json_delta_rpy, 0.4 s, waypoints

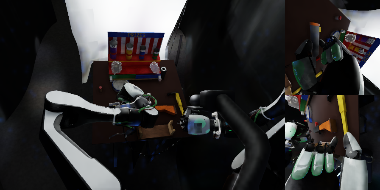R 306 -212 41, 24 1 -97, 4 -100 0, 23, tips 46 96 68, 47 48 72, 21 76 6, 35 73 -11, 48 72 -25. L 378 77 46, 1 5 -100, 100 -1 1, 21, tips 32 -93 72, 31 -46 74, 20 -73 13, 36 -71 1, 49 -73 -16. Camera -34 159 800, 52 -20 -83, -16 -98 13

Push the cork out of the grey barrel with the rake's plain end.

{"right": {"position": {"x": 8.0, "y": 2.8, "z": -23.6}, "rotation": {"roll": 0.0, "pitch": -0.2, "yaw": 0.3}, "grip": 0.32, "thumb": {"thumb_x": 0.0, "thumb_y": -0.1, "thumb_z": 0.0}, "index": {"index_x": 0.0, "index_y": 0.5, "index_z": -0.2}}, "left": {"position": {"x": -0.1, "y": 0.0, "z": -0.2}, "rotation": {"roll": -0.1, "pitch": 0.0, "yaw": 0.0}, "grip": 0.00, "thumb": {"thumb_x": 0.0, "thumb_y": -0.1, "thumb_z": 0.0}, "index": {"index_x": 0.0, "index_y": 0.1, "index_z": 0.0}}}
